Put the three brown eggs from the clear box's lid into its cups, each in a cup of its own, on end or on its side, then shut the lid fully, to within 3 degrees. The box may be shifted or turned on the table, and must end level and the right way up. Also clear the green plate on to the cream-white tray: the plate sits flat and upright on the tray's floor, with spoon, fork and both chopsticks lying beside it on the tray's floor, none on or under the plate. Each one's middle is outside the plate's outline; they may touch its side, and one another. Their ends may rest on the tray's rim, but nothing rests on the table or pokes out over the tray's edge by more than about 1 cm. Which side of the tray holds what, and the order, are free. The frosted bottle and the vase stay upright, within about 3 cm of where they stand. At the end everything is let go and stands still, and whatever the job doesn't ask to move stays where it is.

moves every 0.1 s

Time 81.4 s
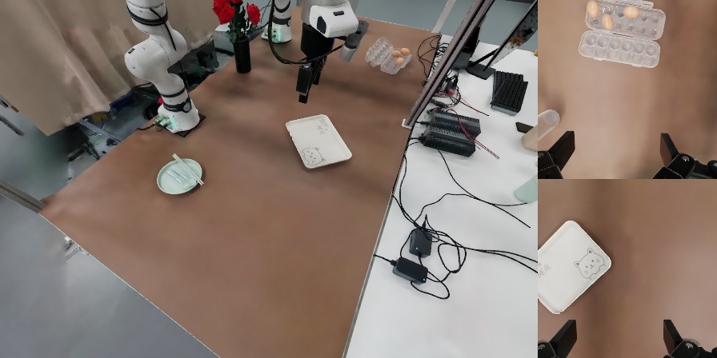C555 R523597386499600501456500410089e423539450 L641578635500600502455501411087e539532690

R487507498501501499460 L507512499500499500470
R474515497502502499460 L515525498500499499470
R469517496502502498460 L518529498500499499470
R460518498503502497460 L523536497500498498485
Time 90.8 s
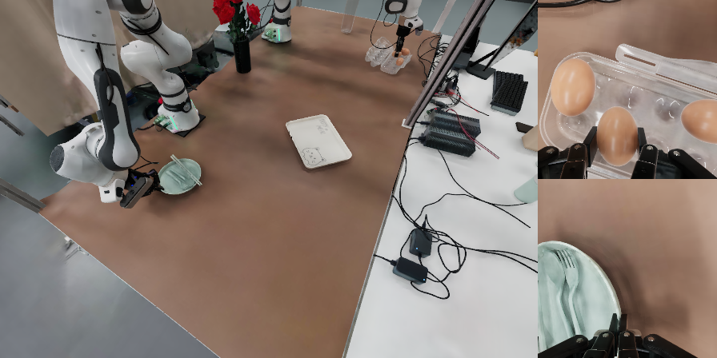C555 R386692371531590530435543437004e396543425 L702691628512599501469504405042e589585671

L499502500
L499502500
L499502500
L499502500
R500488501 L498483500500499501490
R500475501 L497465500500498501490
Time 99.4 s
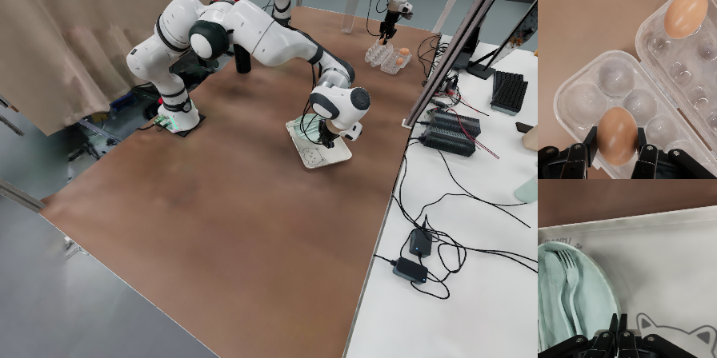C555 R551685430488590542525543413004e457577442 L680680645500600500525500403042e577560677

R498499500
R497500500
R498500500
R498500500
R498500500
R498500500
R498500500
R498500501
R498500501
R498500501
R498499501
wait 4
R502504501 L497504502
R505510502 L494509503
R506516502 L491514505
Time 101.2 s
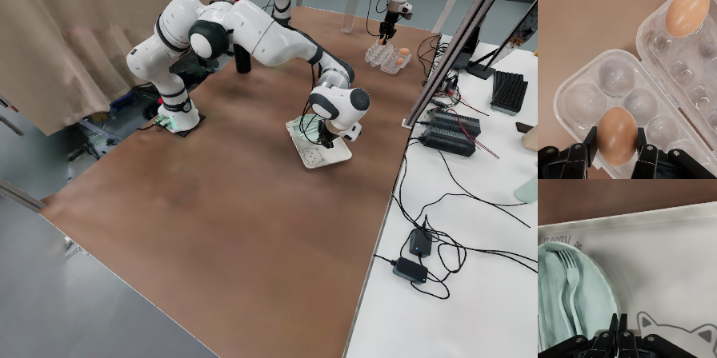C555 R550686430487590542525544413004e457577442 L680680645499600501525501403042e577560677

R506521501 L489518506
R507522500 L487520507
R507521500 L487520507
R508516499 L490515506
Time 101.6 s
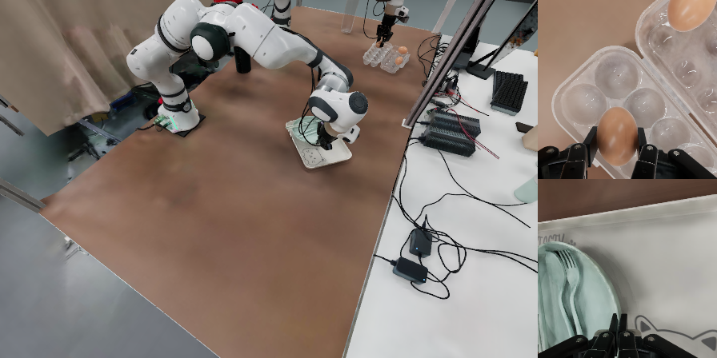C555 R550689431486590542524544413004e458578442 L677684646499600501525501403042e577560677

R508511499 L493510504
R509508499499500498516 L494508503
R509507499499500498516 L494508503
R508507499500500498516 L494508503
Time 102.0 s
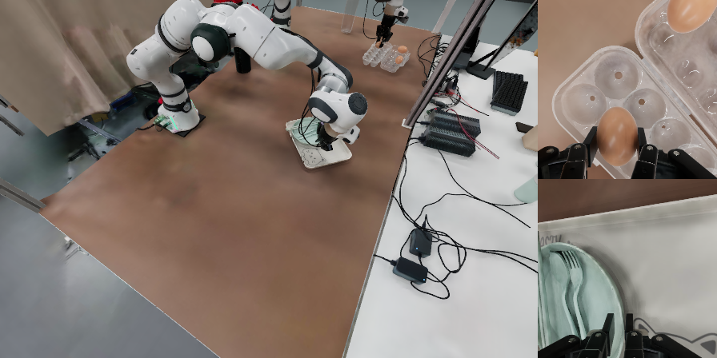C555 R551690431487590541524543413018e458579442 L677685646499600501525501403042e577560677

R507507499 L494508503
R506507499 L494508503
R505505499 L494508503
R505503499 L494508503
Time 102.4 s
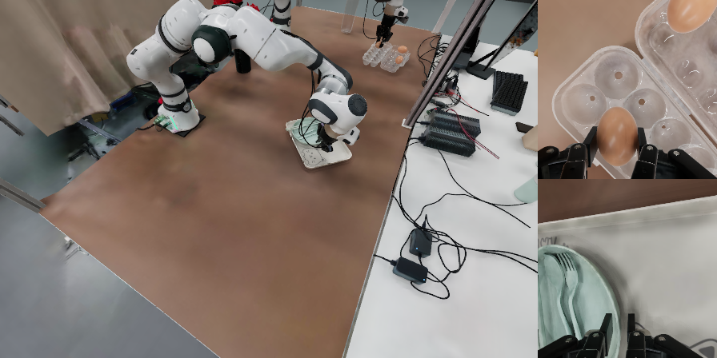C555 R551692430488590541524543413020e458580442 L677685646499600501525501403042e577560677

R504501500 L494508503
R503499500 L494508503
R501498500 L494508503
R499498500 L494508503
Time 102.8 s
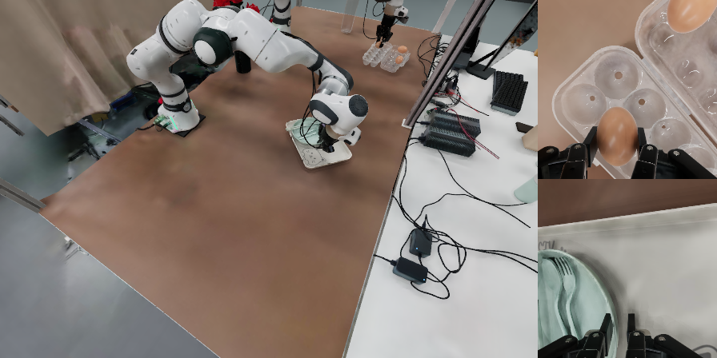C555 R553692430488590541525543413020e459581442 L677685646499600501525501403042e577560677

R500485495 L494508503499501499514
R501472489 L494508503499501499510
R500472489 L494508503499500499510
R495466500493500499513 L494492503499500500507
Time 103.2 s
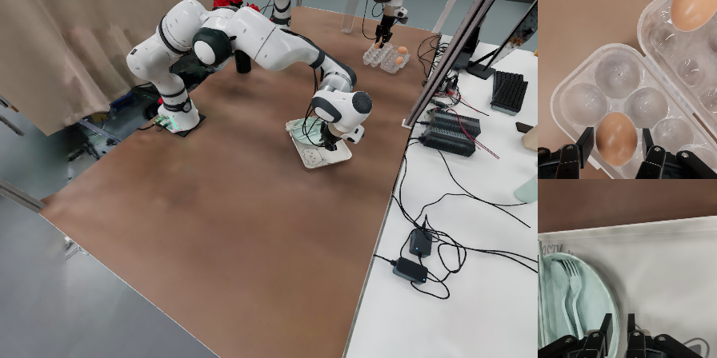C555 R555687428489590541526543413020e458579442 L676686647500600500525500403053e577560677

R488462514486500497513 L495474502
R480469530482500497512 L498464498499506498522
R470477544481500498500 L499459495499511497522
R462486546483501500500 L497462494499513497522
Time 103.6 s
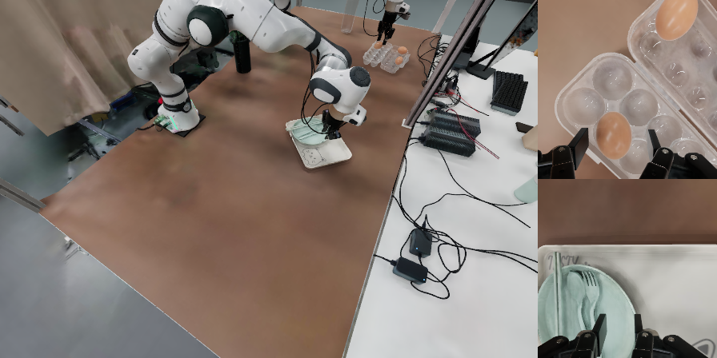C555 R557680434494595531529531410033e456570448 L678681646502600499521498402064e576558678

R458493544483502500500 L498473486499515497510
R457497540483503499500 L500484479499516497500
R459497535484503499500 L502492476500516497500
R459496536484503498500 L509497472500517496500
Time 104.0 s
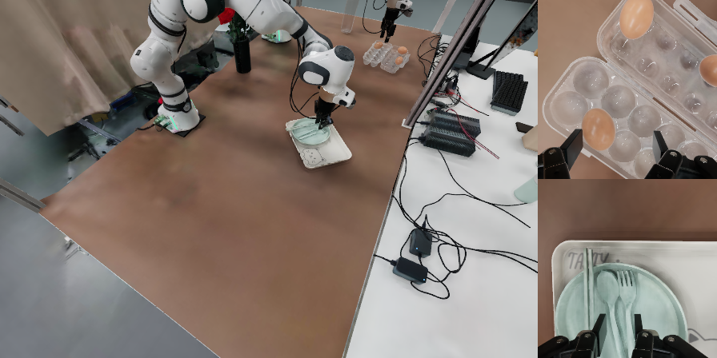C555 R551680451497599515531515406033e450557460 L679675639505600496504495400074e574556678

R460495536484503498500 L516499469500517495500
R462494535485503497500 L521502469500516494500
R468493522489503498500 L525506464500518494500
R473492509493503499500 L528508461500519493500
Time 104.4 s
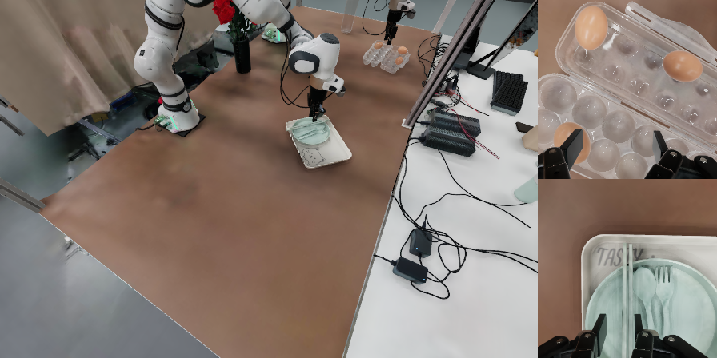C555 R546681463499600503531503405033e446551468 L682675629509599492487493401074e576559676

R478492496496503499500 L526508467500516494500
R482493489497503500500 L527507466500516494500
R484494489497503500500 L526506468500516494500
R484494492497503500500 L526505469500515494500
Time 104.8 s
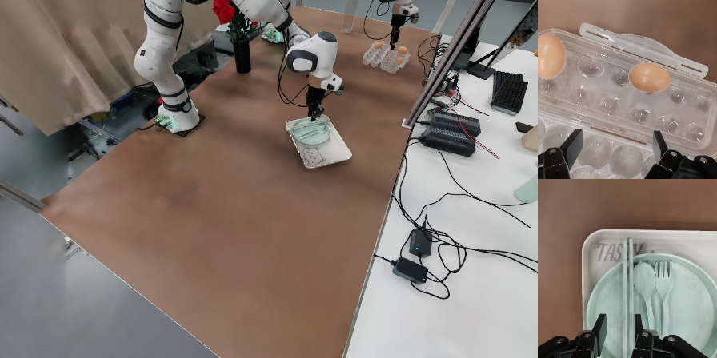C555 R545680461500600501531501405033e444550469 L687677619512599489471492405074e579565674

R485495496498503500500 L522503477500511495500
R485498500 L520503481500509496500
R488501501 L519502484500508496500
R493503501 L517501484501508496500
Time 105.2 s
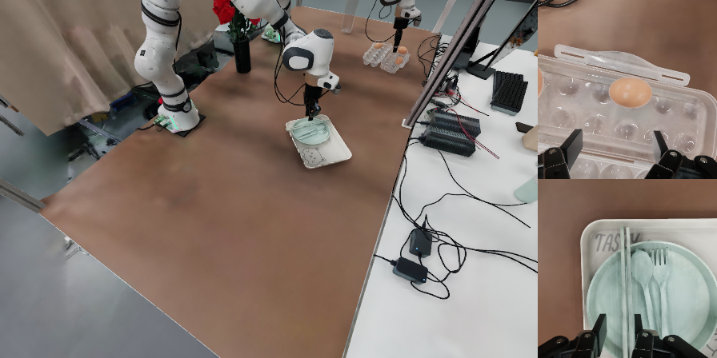C555 R542678460500600500529500404033e442547469 L690678614513598487463492408074e581569672

R498504501 L516501486501507496500
R502503501 L515501487501506497500
R503502500 L514500489500505497500
R504502500 L513500490501505497500
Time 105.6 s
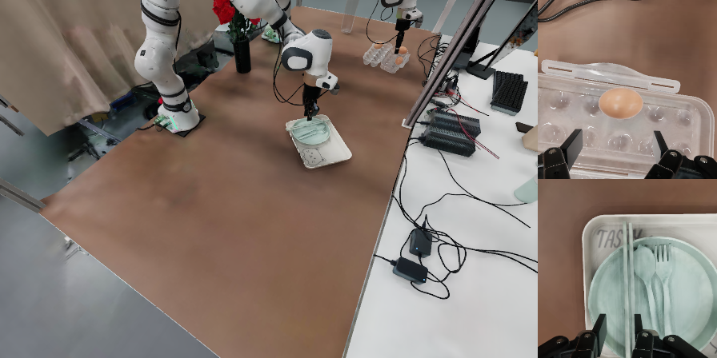C555 R540679461500600500528500404033e441547469 L692679610514598485457493410074e583572671

R504502499 L512500491501505497500
R504502499 L512500491501505497500
R504502499 L510499494501503498500
R504502500 L509499496
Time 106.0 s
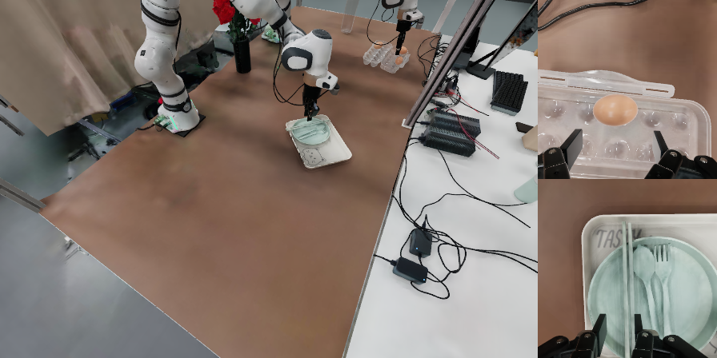C555 R540679461500600500528500404033e441547469 L693679608515598484453493412074e584574671

R504502500 L508499498
R504502500 L508499499
R504502500 L507498499
R503502500 L507498500
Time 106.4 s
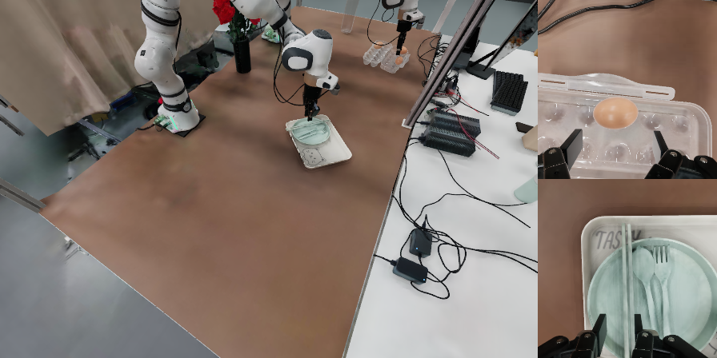C555 R541679461500600500528500404033e442547469 L694679607516597484453494412074e584575670

R502501500 L505499500
L503499501
hold
hold
